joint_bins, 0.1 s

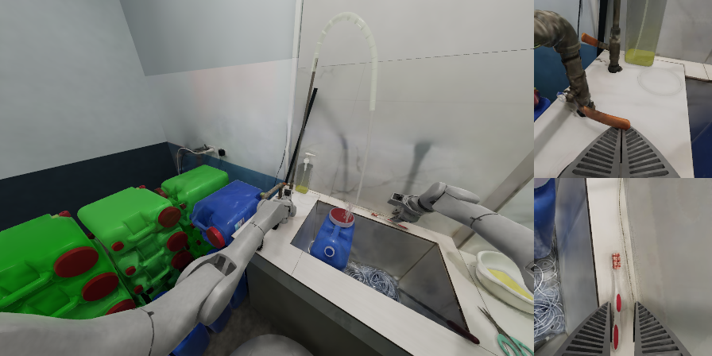R joints -23 -63 -24 -68 -12 -25 47, 639 -652 60, 53 -21 -82, 62 -56 55, 31. L joints 21 -9 30 -70 -21 46 22, 731 -105 41, 75 -24 -62, -29 -96 1, 0. Base. Camera 49 24 637, 87 0 -50, 0 -100 0

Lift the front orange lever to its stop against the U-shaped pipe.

106 117 147 110 144 116 126 68 126 127 127 123 127 136 130 0 128 128 128
